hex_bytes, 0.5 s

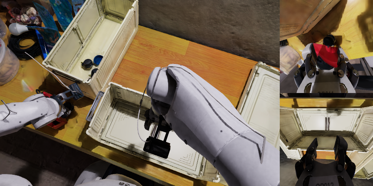R 63 657 129, -4 98 -19, -94 2 33, 55. L -343 860 268, -3 93 38, 53 33 -78, 71. Camera 938, 0 93 36, 100 0 0

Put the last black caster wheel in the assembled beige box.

8008008008008008008D87FC80B80F8008008006EE
